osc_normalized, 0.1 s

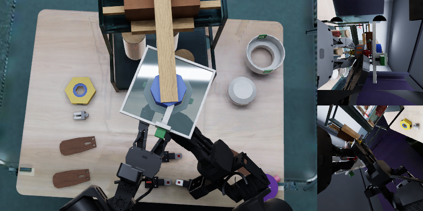R 314 36 349, 57 74 34, -70 23 68, 11. L 356 47 291, 95 -30 0, -30 -95 0, 35. Camera 167 53 1206, 20 1 -98, 6 -100 0

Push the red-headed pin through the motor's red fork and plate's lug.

[0.000, 0.000, 0.000, 0.000, 0.000, 0.000, 0.56, 0.000, 0.000, 0.000, 0.000, 0.000, 0.000, 0.38]
